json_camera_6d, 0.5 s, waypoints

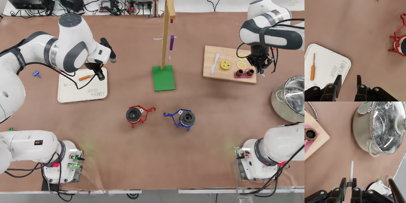R 561 -158 940, 36 73 58, 54 34 -77, 12. L -253 -125 883, 1 35 94, 51 80 -30, 28. Camera 1045, -1 -36 -93
{"right": {"position": [0.561, -0.158, 0.940], "rotation": [0.758, -0.592, 0.273, 0.542, 0.339, -0.769], "gripper": 0.012}, "left": {"position": [-0.253, -0.125, 0.883], "rotation": [0.859, -0.484, 0.169, 0.513, 0.804, -0.302], "gripper": 0.028}}

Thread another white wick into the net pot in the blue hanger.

{"right": {"position": [0.503, -0.125, 0.918], "rotation": [0.675, -0.606, 0.421, 0.664, 0.252, -0.704], "gripper": 0.000}, "left": {"position": [-0.251, -0.126, 0.884], "rotation": [0.859, -0.482, 0.171, 0.512, 0.802, -0.309], "gripper": 0.028}}
